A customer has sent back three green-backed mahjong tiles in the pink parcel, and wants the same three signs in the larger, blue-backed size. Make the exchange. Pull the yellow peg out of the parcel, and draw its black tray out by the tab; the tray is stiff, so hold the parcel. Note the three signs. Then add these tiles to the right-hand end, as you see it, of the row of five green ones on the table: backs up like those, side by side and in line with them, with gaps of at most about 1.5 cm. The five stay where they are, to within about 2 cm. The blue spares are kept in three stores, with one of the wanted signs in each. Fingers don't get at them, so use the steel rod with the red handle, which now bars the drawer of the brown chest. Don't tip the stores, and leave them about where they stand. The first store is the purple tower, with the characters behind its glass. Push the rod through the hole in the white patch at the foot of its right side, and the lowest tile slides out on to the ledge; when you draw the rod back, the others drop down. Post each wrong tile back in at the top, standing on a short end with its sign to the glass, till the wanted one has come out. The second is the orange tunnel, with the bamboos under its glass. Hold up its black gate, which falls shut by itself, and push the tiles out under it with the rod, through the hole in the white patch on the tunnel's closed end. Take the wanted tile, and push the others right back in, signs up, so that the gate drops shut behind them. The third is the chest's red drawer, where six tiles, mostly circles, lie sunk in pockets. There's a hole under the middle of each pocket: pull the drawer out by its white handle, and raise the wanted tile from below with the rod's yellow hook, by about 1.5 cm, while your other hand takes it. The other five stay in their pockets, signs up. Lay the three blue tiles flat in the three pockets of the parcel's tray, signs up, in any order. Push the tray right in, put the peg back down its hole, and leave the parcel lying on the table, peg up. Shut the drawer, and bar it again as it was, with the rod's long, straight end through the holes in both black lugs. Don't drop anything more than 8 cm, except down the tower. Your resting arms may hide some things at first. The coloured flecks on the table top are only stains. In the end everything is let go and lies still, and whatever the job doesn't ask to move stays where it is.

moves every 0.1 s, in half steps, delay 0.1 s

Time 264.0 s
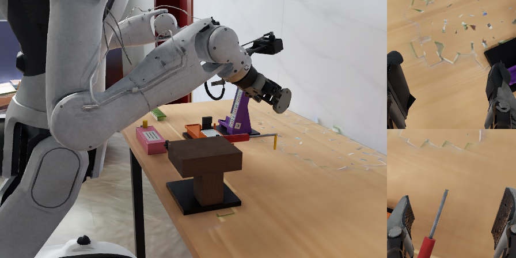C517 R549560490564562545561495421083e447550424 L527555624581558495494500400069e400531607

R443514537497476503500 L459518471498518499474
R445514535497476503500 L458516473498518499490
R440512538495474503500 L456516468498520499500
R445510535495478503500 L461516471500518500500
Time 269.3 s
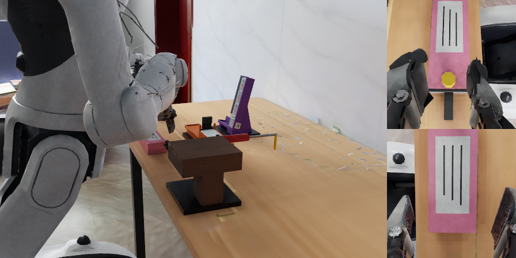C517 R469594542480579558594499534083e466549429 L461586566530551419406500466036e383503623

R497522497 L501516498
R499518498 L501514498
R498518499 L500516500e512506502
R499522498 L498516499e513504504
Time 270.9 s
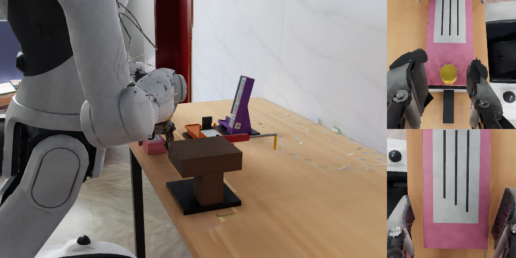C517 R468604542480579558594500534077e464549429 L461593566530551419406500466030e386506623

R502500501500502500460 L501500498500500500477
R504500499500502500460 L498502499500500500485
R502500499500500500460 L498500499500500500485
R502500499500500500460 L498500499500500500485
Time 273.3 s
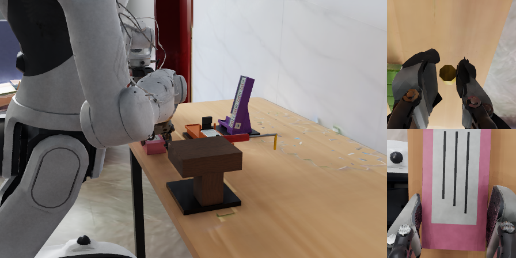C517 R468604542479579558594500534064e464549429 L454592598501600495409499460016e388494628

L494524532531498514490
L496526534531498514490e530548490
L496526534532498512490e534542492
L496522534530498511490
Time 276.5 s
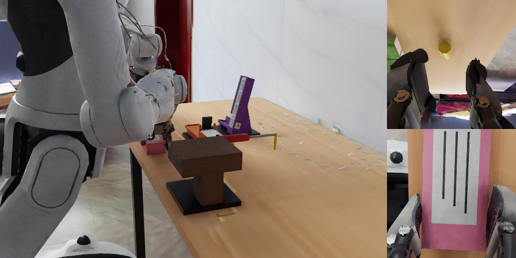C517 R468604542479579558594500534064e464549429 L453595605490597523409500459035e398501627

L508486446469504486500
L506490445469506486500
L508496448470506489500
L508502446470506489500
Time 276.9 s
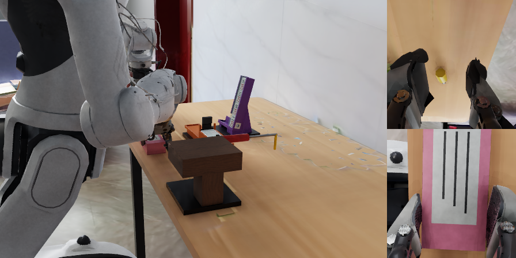C517 R468604542479579558594500534064e464549429 L455592594500600502408501461035e395493629

L506510452472504487500
L501512463476502490500
L499512470481502494500
L498508485490502497500
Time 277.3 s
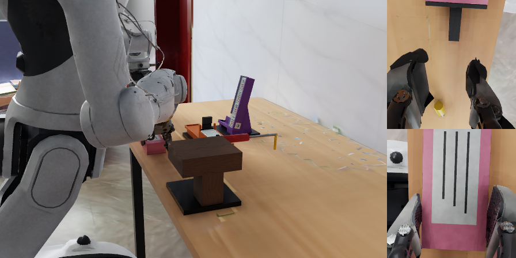C517 R468604542479579558594500534064e464549429 L457593583509598480407501464035e392491629

L498508487492502498500
L500506481490502497500
L498506480490502499500
L499506483490502497500
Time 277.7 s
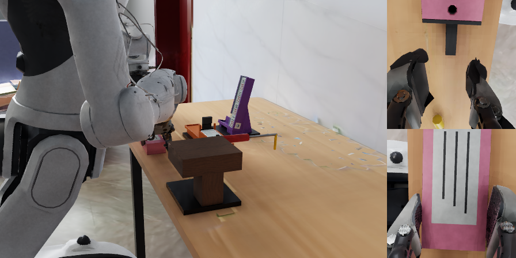C517 R468604542479579558594500534064e464549429 L457595580511596473406501466035e392492629

L500506487492500498500
L500506487492500498500
L500506485492502498500
L499506489
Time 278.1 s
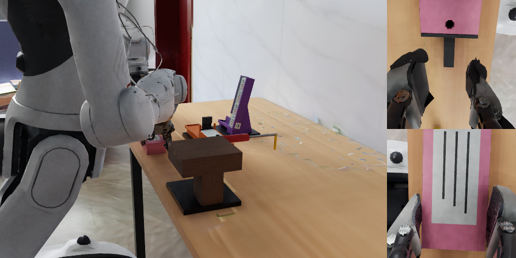C517 R468604542479579558594500534064e464549429 L458595577513594467406502466035e392492629

L497504495
hold
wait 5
L499512502498500499494
L501520502498502499494
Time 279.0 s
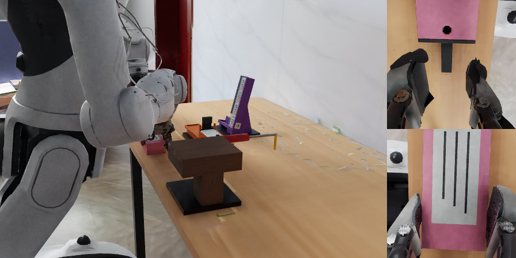C517 R468604542479579558594500534064e464549429 L458596576513593466406501467034e392493629

L500522500
L502512499
L501510498
L502512501
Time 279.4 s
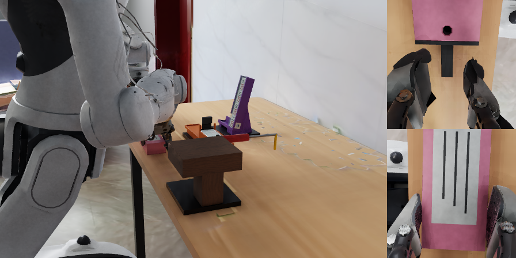C517 R468604542479579558594500534064e464549429 L458600576513593465405501468030e393495628

L500514500500502500500
L500514500
L501514498
L501510498
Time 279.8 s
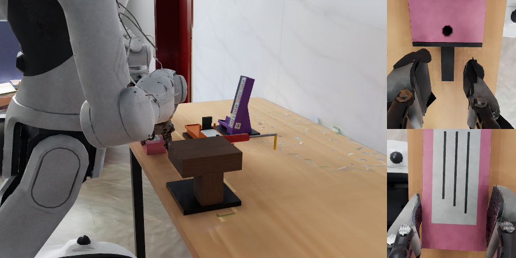C517 R468604542479579558594500534064e464549429 L458603577513593466405501469030e393497628

hold
hold
hold
hold
L500500500500502500470
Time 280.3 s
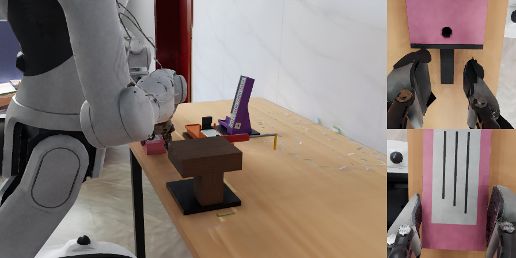C517 R468604542479579558594500534064e464549429 L458603576513593465405501469030e394498628

L500500500500502500470
L502498501500500500483
L500498500500500500488
L500498500500500500488
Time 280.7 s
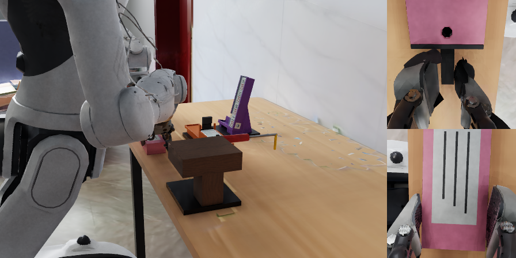C517 R468604542479579558594500534064e464549428 L458604577513593465405501469013e394498628

L500498500500500500488
R507500483 L496498513
R512500466 L492498527
R516500455 L488502538
R516502455 L488502540
R515500457 L488502540
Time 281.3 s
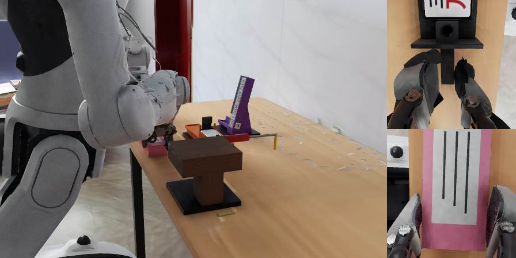C517 R470604536479578558594500534064e465547423 L457603580513593464405502469013e393495628

R515500457 L488502540
R510500474 L492502527
R510500476 L492502525
R508500473 L492502525
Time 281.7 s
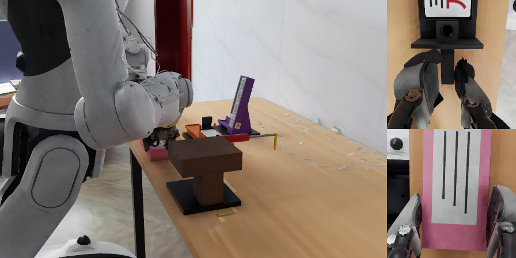C517 R472604529479579558594500534064e465545417 L455603585513593465405502469013e392493629

R511500472 L491502529
R507500483 L494502521
R507500485 L494502519
R505500485 L495502517
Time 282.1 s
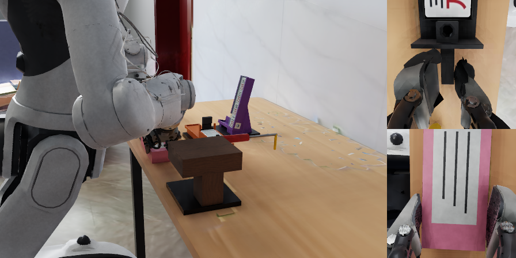C517 R474604525479579558594500534064e466543413 L454603589513593464405501469013e391491629

R505500483 L494502519
R507500485 L494500519
R507500485 L494500519
R507500485 L495502517
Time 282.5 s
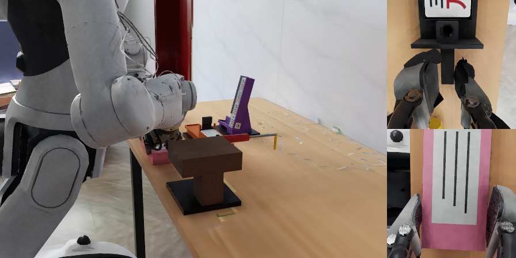C517 R475604522479579558594500534064e466542411 L453603591513593464405501469013e391490629

R505500491 L496502513
R501500496 L495502509
L495502509
L497502510
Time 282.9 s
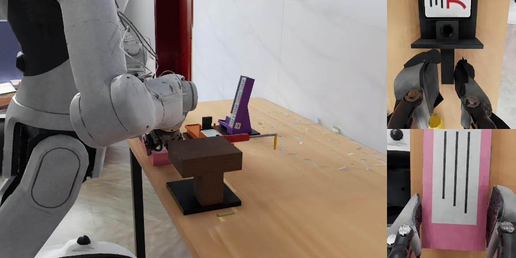C517 R475604521479579558594500534064e466541410 L453603592513593464405501469013e390490629

L498502508
L498502508
L497502510
L497502510
R502500499498500499517 L498502508502500501532
R502500499498500499517 L497502510502500501532
R500500500500500500514 L498500508501500502525
R499498504 L499500502499500502506
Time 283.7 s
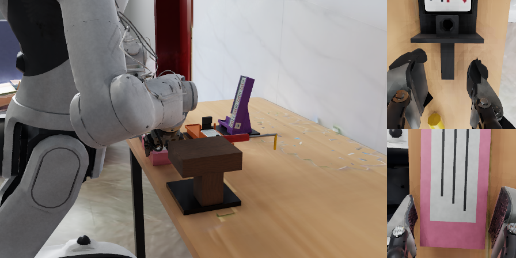C517 R475605520479579557594500533078e466541410 L453603592512593465405501469040e390490629

R499498502
R498496501 L504498501
R497496503 L504498501
R495458511 L504474501
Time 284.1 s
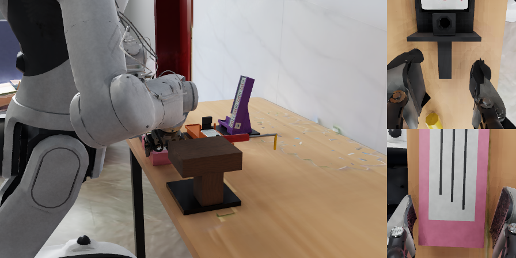C517 R476605520480580557594500533079e466541410 L452604593512593465405500469043e390489629

R491422514 L504450501
R487434544501498498500 L506448508499500498500
R482470566495500496500 L507460512497500497500
R473482569496498499500 L505472512497500497500
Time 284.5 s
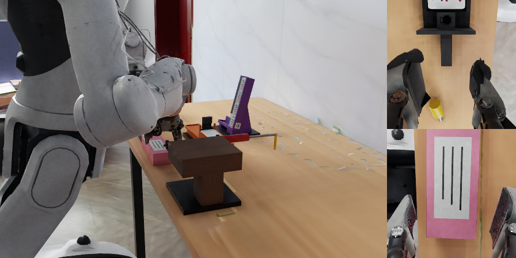C517 R475596524481582555595500532079e467543414 L452596593512592464405500469043e389484630

R473488567497498497500 L505480518493500496500
R474494570495498496500 L503484524489498495500
R469494572494498498500 L505488533491498495500
R473494573494498498500 L503490532489498496500
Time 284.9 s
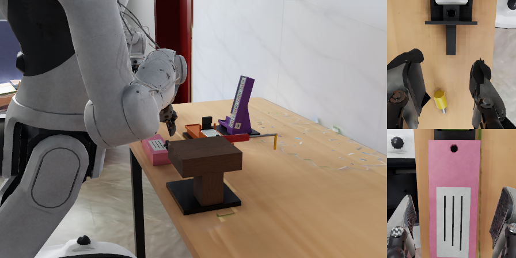C517 R470595537483585550595500532079e467549429 L453592596515589457405501469043e388480630

R473496575494498498500 L505490533489498496500
R473494573494498498500 L504490535491498495500
R471494573494498498500 L505490533489498495500
R473494573492500498500e516492584 L504490535489498496500
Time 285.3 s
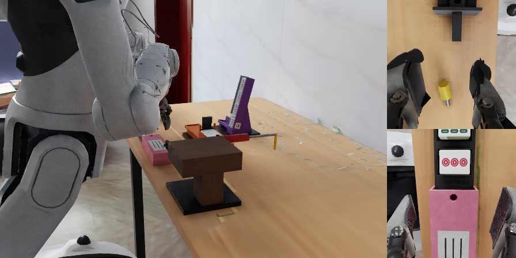C517 R467595549484587546595500531079e466551443 L453590601517585450405501468043e388479630

R474496571492498498500e521486582 L505492533489498496500
R476496570493496496500 L508490530489498495500
R476496564495498496500 L506492529491498495500
R479494556497498497500 L505492525493498496500
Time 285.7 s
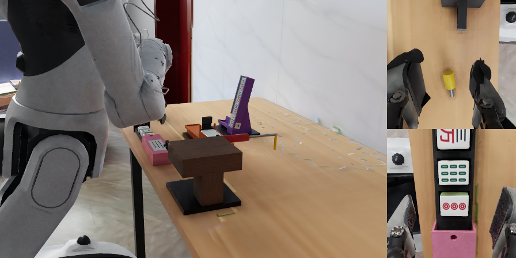C517 R462595564487591540595501530079e468549461 L453588607520579442405500467043e388481630

R482496545496498499500 L504494520493498496500
R487496528e522482532 L505496512
R491500522499498498500e526482525 L504496514496498499500
R495506522 L504494514494500498500
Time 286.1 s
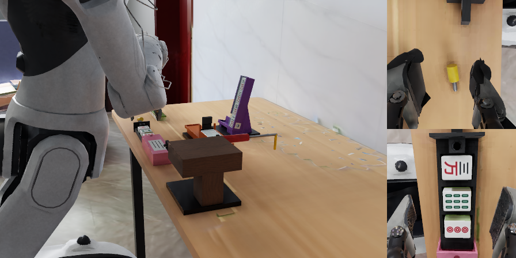C517 R459595571487592538595501530079e468546470 L453587610522576439406500466043e389482630

R489504524498498499500 L504496516495500496500
R490502520 L507496512
R493500517e519484520 L505496512496498499500
R493500517499498498500e524482518 L503496509
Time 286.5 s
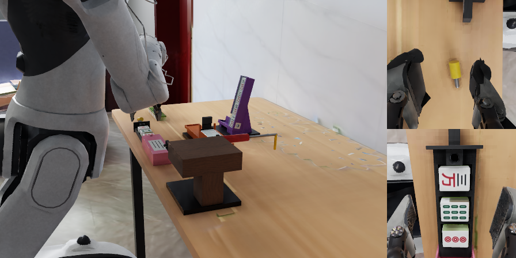C517 R458596575488592536595501530079e470544474 L453586613523573436406500466043e389484630

R497502516 L503498509499500498500
R491502516 L504496507497500497500
R490500512 L504496507
R494498506e512490508 L505498506
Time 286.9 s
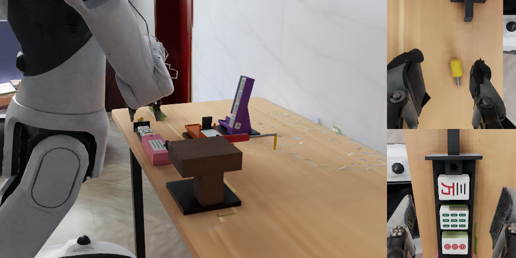C517 R458597577489593535595500530079e472542477 L453585614524571434406500466043e390485630

R496496505e515492507 L504500501
hold
R497498503
R495498503
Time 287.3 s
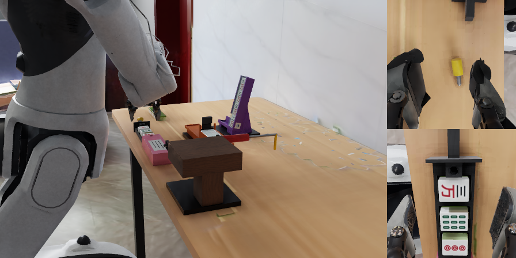C517 R457597577489593535595500530079e473541478 L453585614524571434406501466043e390485630

R495498503
R495498503
R495498503
R495498503
R498498501
R498498501
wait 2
R498510501500500500473
R498518501500500500473
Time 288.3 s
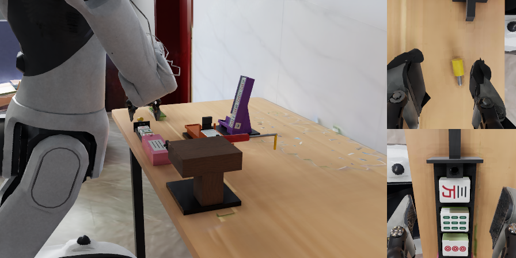C517 R457597578489593535595500531075e473541478 L454585614525571434406501466043e390485630

R501522498498500499483
R499514498
R496510499e514494502
R496512501e516492501
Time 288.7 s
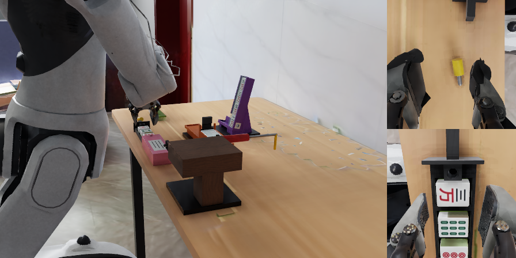C517 R457600577489593535595500530053e473541478 L454585614525571434406501466043e390485630

R504514499
R505516497
R501516498
R501510498
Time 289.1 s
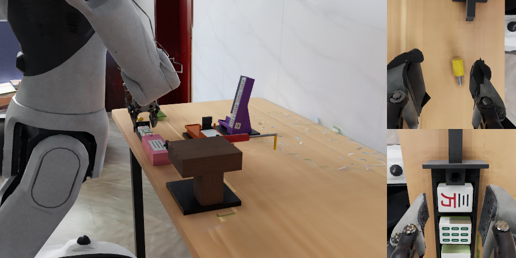C517 R457602578489593535595500531053e475540479 L454585614525571434406501466043e390485630

R501506498
hold
hold
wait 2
R498502499500500500460 L500500500500500500511
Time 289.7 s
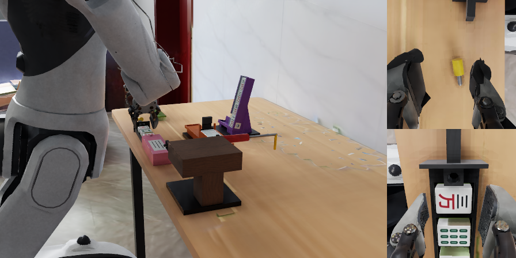C517 R457603578489593535595500531053e475540479 L454585614525571434406501466043e390485630

R498500499500500500460 L500500500500500500511
R498500499499500502460 L500500500500500500507
R498500499499500502465
R500500500500500500465
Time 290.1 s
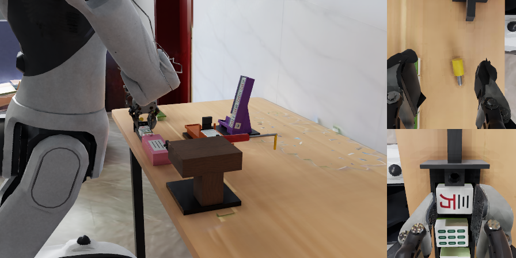C517 R457604578489593535595500531036e475540478 L454585614525571434406501466053e390484630

R500500500500500500465
hold
R501470498 L503472497496500499500
R501442498502500501490 L504446495494498498500
R509432499517498507490 L513450485488494492500
R516442490526494512490 L517470472480494490500
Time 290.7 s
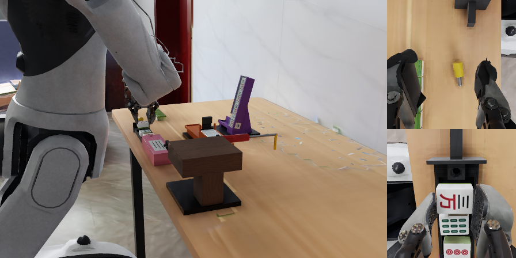C517 R457597577487592536595501532036e477540476 L455579614527569432407501464053e389482630

R524454476529494515490e543510421 L515482465476494489500
R522454475532494518490e537510415 L516484469476492489500
R529456473533494516490 L514484469476492489500
R527456475535494517490 L514484469476492489500
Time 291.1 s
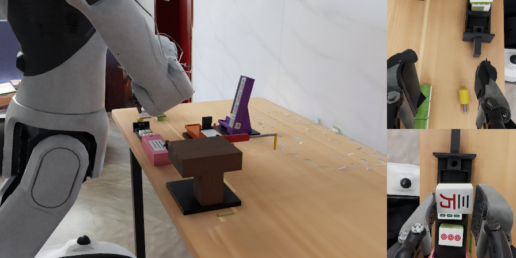C517 R460587573475580554593504537036e483542462 L459574608536554424409504459053e389483630

R521458473535494517490 L512486466476492490500
R522460475532494518490 L513484464476492490500
R522462477532494518490 L512484460476492489500
R525462480533494516490 L513484458476492489500
